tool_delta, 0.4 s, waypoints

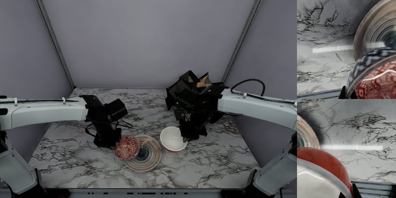R 172 525 355, -15 99 -1, 99 15 -3, 8. L -139 567 340, 16 99 -3, 99 -16 -1, 7. Camera 668, 1 64 77, 100 -2 0

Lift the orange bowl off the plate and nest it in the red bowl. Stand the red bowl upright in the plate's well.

R488519488501499499492 L523553531498502503493
